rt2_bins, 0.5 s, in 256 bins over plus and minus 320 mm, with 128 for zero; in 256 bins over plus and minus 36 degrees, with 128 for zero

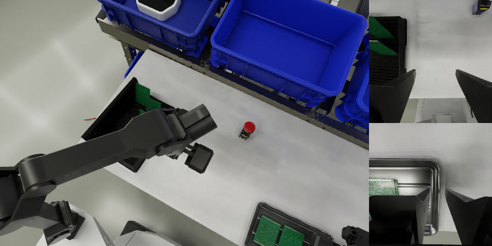R 241 -418 27, 11 0 -99, -2 -100 0, 25. L 308 86 149, 25 -3 -97, -7 -100 1, 66. Camera 142 -1 770, 35 15 -92, 42 -91 1

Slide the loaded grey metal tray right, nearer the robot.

0 114 128 165 128 101 127 179 128 128 128 128 128 128 60
